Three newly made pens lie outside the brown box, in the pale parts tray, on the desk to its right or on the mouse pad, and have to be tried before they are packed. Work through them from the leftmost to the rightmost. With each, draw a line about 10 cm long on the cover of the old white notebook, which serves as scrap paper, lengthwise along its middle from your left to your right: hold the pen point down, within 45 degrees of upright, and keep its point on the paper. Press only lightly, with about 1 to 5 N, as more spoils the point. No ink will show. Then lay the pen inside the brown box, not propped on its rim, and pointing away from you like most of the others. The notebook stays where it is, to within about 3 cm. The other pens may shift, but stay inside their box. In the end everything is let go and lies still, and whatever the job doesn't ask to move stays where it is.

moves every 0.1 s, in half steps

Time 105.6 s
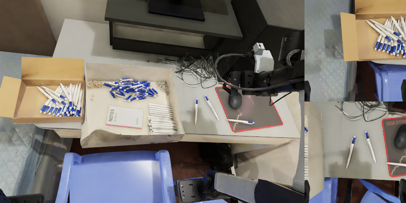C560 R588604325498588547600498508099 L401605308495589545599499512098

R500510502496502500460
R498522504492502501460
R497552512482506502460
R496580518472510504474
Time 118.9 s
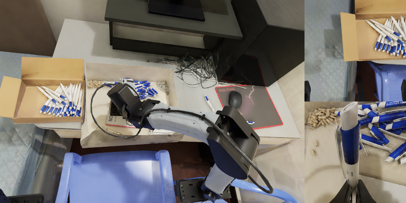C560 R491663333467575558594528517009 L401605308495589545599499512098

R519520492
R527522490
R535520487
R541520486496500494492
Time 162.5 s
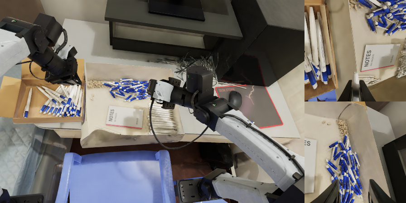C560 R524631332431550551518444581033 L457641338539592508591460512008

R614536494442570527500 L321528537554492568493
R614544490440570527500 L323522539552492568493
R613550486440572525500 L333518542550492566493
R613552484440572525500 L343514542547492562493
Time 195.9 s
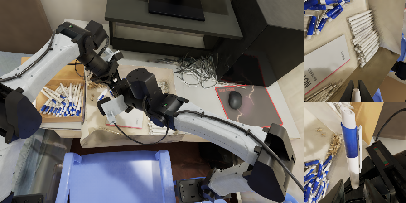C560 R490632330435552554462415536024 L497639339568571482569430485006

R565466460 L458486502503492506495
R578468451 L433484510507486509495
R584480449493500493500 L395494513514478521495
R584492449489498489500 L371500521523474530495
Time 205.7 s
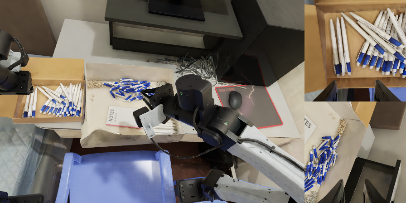C560 R515617317436553555461415537024 L419640326495596527599502512041

L502496502
L502496504
L502496504
L502496504
L502496504
L502496504
L502496504
L502496504
L502496504
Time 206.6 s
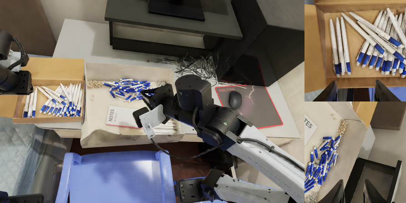C560 R515617316436554555461416537024 L419640327495596527599502512041

L500498502
L500500502
hold
hold
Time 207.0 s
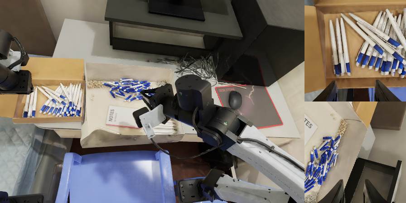C560 R515617316436554555461416537024 L419639327495596528599501512041

hold
hold
hold
hold
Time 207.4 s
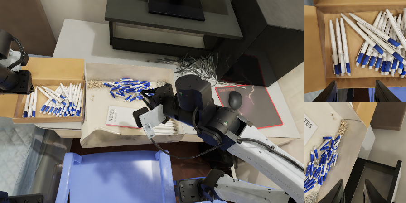C560 R515617316436554555461416537024 L419639327495596528599501512041

hold
hold
hold
hold
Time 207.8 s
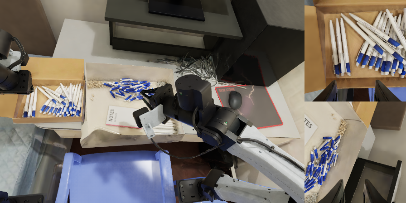C560 R515617316436554555461416537024 L419639327495596528599501512041

done
